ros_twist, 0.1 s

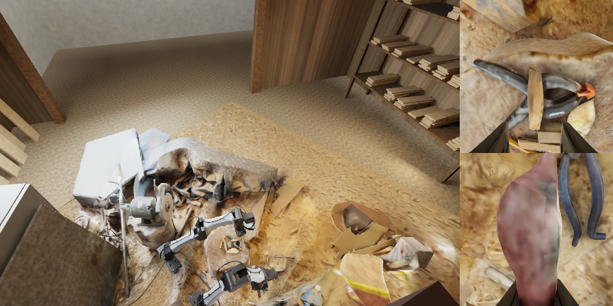R 349 -316 -49, -1 1 -100, 84 -55 -1, 20. L 453 -22 122, 7 -4 -100, -43 -90 0, 36. Camera -72 -522 1662, 45 53 -72, 76 -65 0

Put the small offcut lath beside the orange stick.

right_twist: {linear: {x: -0.007, y: -0.007, z: -0.163}, angular: {x: 0.00, y: 0.00, z: 0.00}}
right_gripper: {position: 0.016}
left_twist: {linear: {x: 0.011, y: -0.006, z: -0.147}, angular: {x: 0.04, y: 0.05, z: -0.04}}
left_gripper: {position: 0.033}
